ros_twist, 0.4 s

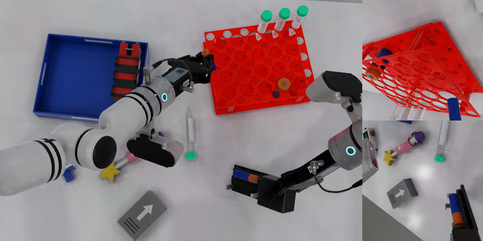R 263 -136 140, -33 54 -77, 18 -77 -61, 31. L 522 -15 113, 65 -55 -53, 40 83 -39, 14. Camera 172 31 932, 27 0 -96, 0 -100 0

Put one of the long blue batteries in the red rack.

right_twist: {linear: {x: -0.001, y: -0.001, z: 0.001}, angular: {x: -0.04, y: -0.02, z: 0.02}}
right_gripper: {position: 0.000}
left_twist: {linear: {x: 0.007, y: -0.011, z: -0.008}, angular: {x: 0.06, y: -0.05, z: -0.04}}
left_gripper: {position: 0.000}
